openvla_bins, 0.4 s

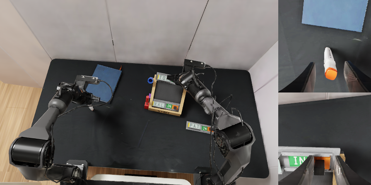R 217 -63 963, 12 -8 99, 98 19 -10, 27. L -255 34 935, 2 18 98, 99 11 -4, 38. Camera 1012, 1 -41 -91

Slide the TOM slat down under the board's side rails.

101 98 133 125 134 104 173 128 129 129 128 128 128 96
